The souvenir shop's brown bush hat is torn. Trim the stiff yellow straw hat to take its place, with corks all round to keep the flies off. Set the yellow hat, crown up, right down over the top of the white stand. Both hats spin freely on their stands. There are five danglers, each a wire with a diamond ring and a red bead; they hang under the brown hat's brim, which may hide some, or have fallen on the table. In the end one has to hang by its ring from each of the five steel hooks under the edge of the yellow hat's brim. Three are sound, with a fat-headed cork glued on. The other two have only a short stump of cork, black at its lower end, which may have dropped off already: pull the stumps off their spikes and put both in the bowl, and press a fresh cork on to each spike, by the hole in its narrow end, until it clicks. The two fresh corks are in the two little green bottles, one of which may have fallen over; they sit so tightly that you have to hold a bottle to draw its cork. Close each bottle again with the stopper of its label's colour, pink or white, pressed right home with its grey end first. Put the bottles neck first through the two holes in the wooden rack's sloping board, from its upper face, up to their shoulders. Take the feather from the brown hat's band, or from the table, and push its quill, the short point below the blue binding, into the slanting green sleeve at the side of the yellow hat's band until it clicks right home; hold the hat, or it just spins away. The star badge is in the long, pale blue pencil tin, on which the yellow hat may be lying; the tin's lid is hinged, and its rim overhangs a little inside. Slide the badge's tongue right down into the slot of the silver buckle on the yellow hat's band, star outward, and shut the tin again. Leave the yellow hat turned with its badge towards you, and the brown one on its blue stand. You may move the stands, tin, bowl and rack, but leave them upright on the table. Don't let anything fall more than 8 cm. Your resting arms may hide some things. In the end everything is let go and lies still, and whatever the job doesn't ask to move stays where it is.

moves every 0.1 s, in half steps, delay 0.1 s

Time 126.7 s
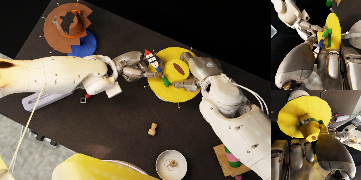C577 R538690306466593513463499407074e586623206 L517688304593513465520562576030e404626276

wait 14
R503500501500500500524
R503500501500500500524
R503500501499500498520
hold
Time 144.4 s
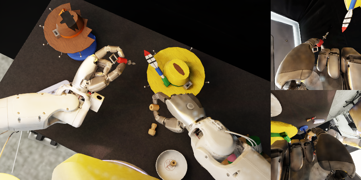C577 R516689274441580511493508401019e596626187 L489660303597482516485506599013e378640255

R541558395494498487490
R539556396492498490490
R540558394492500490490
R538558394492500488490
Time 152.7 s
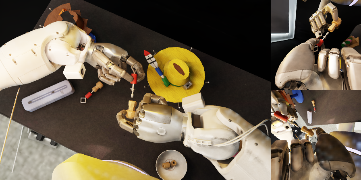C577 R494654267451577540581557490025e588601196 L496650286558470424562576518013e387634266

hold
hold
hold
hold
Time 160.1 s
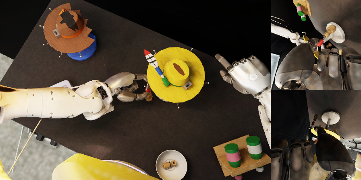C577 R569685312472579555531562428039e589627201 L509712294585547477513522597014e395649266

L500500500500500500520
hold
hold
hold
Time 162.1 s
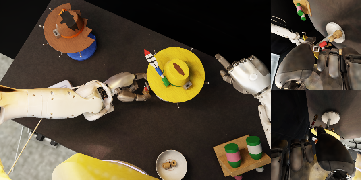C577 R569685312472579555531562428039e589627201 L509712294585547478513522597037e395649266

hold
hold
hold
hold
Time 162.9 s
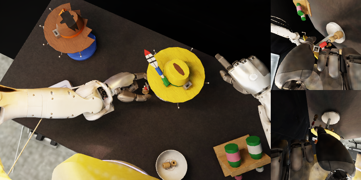C577 R569685312472579555531562428039e589627201 L509712294585547478513522597037e395649266

hold
hold
hold
hold
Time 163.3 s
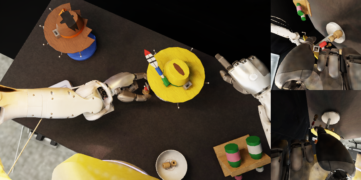C577 R569685312472579555531562428039e589627201 L509712294585547478513522597037e395648266

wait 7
L482496502
L463494504
R488510502 L441484514502498499500
R474522505 L427472523503498497500
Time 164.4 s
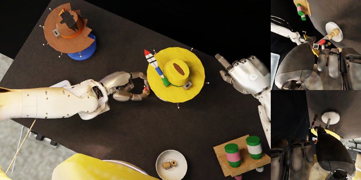C577 R569685312473579555531562428038e589627201 L503711294586547478513522597037e391646264

R463538504 L419450540508494491500
R462550500 L416430552511492488500
R473536490 L415428554511492488500
R485520480 L414430557511490488500
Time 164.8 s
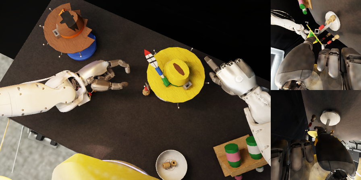C577 R562693312472579555531562427038e588630203 L486699303589542485510515598037e380637258

R492508471e518508471 L409436554511488490500
R494502464e523506461 L404442552510488492500
R491500455 L398454549508486497500
R484500446 L394460549506484500500
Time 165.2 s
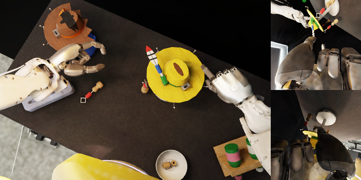C577 R560695305472579555531562428038e591631198 L466686315593537496502507600037e371628249

R478498446 L391468545505482503500
R474498448 L386476545506480506500
R464500451 L384480544504480507500
R462500456 L383480542504480507500
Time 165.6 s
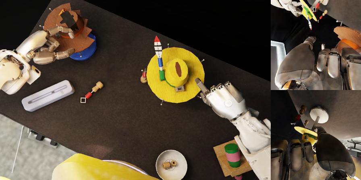C577 R554695294472579555531562428038e595628189 L442680325591539510487503599037e366621241

R456500462 L385480541504480507500
R452500465 L385482541504482507500e488498470
R448500471 L398500541503484509500e493508485
R444500479 L413514542501486510500
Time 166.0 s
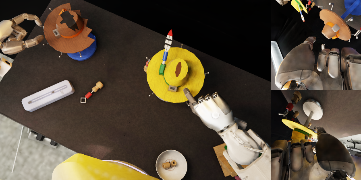C577 R544695286472579555531562428038e597628185 L417677334586544525473499596037e364618236

R440500486 L434542537499492511500
R440500491 L448562534498494513500
R439500500 L471588533495498516500
R438500504 L488608532493502517500
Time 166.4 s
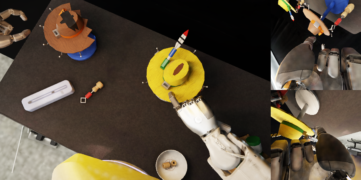C577 R529695283473579555530562427038e595629189 L402690344579554530467496594037e368623243

R439500512 L496604527492504515500
R441500518 L499594523494502513500
R443500526 L501568516496502508500
R447500531 L501544508497502505500
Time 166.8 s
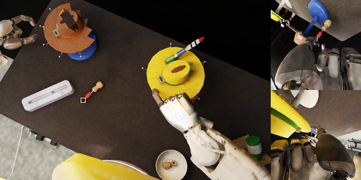C577 R518695286473579555531562428038e592630196 L401708348574562526469497595037e374631253

R452500538 L499522504
R455500543 L502506499
R459500548
R464500550
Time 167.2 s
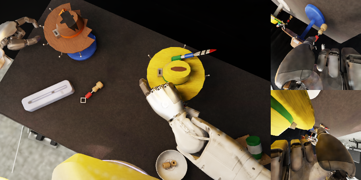C577 R509695295473579555530562427038e586633206 L401712349573564526469497595037e377634255

R472500543
R480500534e479518520
R485500507e495516504
R489500485
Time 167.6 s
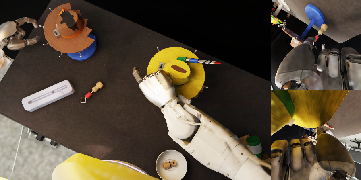C577 R503695303473579555531562428038e580635212 L401712349573564525469497595037e377634255

R495500491
hold
hold
hold
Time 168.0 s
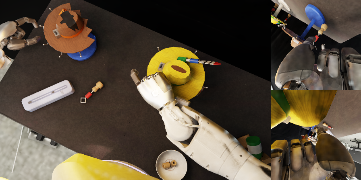C577 R502695302472579555531562428038e581636211 L401712349573564525469497595037e377634255

hold
hold
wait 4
L514502504
L527504506
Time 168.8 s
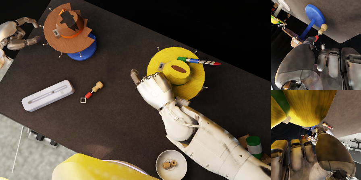C577 R502695302472579555531562428038e581636211 L402712349573563525469497595037e377634255

L536506507
L537506509
L532506508
L527504506
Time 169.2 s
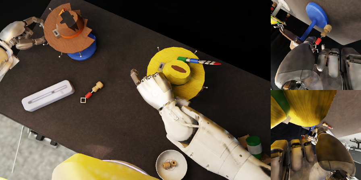C577 R502695302472579555531562428038e581636211 L409713350573563525469498595037e378635257

L516502503501500502462
L505500503501500502462
L499500503500500500489
L498500501500500500489
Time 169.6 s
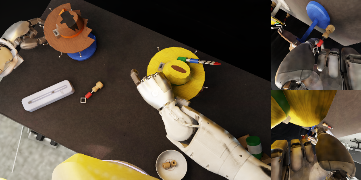C577 R502695302472579555531562428038e581636211 L411714351573564525469497595014e379635257

L500500500500500500489
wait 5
R494486496 L496488499
R487472494 L490476501
R502462480498506507500 L477474501
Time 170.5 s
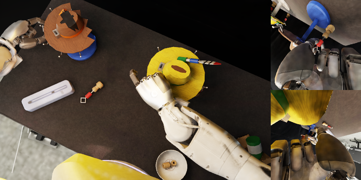C577 R501692301472579555531562427038e582635209 L410711351573564525469497595014e378634256

R516462467495512516500 L469478502
R552476447491520530500 L462480494
R579488429487528542500e562530390 L459482486498500501490
R591494425485530543500e557532375 L487486443493500498490
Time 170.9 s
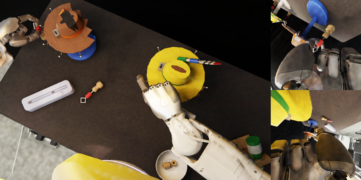C577 R508687291465576555511561422038e589634200 L404707350573564525469498595014e375631253

R589494426485530543500 L516488404490500495490
R577494436488526538500 L522486391488498496490
R567494443490524533500 L527484385488498496490
R545496459493516523500 L535486397490500497490
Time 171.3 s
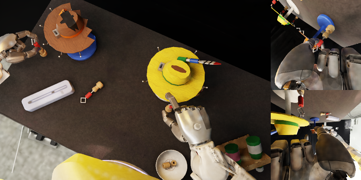C577 R528686275453568556473550417038e598637176 L408704327575563519469508595014e366622240

R530498475496510514500 L545490409492502496490
R513498487498504507500 L563492426496506495490
R503500497 L575494441498508494490
L593496458502510493490
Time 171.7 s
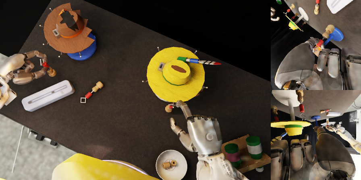C577 R532686272451566557467546418038e599637168 L419703311577562515472512595014e363617233

Re499510492 L606498470504512492490
Re499512492 L618498479506516492490
L622500486508516493490
L625500487508516493490
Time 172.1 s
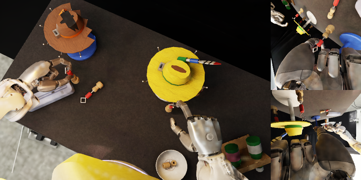C577 R532686272451566557467546418038e599638167 L443702306582557509483510598014e366621239

L624500485506516492490
L624506479502512493490
L624510473499508496490
L618514468493506498490
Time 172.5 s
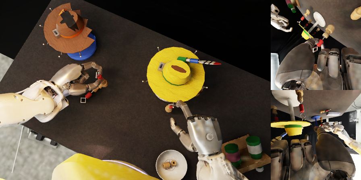C577 R532686272451566557467546418038e599638167 L469704302584553503492507599014e373630252

L615518465489504499490e567534566
L599516473492500501490e567526560
L583510482494500500490
L561506494
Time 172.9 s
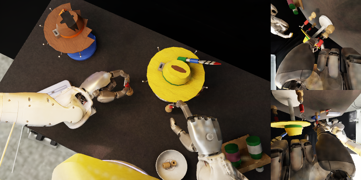C577 R532686272451566557467546418038e598638167 L492707296584553498494513599014e386637264

Re497510492 L542500505
Re497510492 L520498504
L506498500
hold
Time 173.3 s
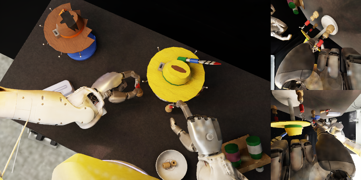C577 R532686271451566557467546418038e598639166 L499707296585553497494514599014e392639267

hold
hold
hold
hold
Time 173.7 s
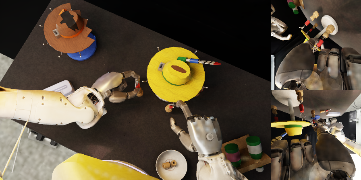C577 R532686272451566557467546418038e598639166 L499707296585553497494514599014e392639268

hold
L510504503
L519506506501502502490
L522506507
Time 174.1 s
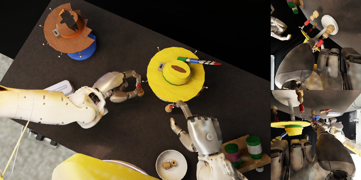C577 R532686272451566557467546418038e598639166 L500708297584553497494514599014e393640268

L523506505
L520512504
L518516504e510524499
L516516503e507526496
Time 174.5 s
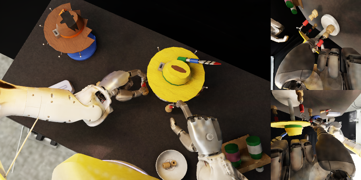C577 R532686272451566557467546418038e598639166 L505710298584554497495514599014e397642270

L511518501
L506510500
hold
hold
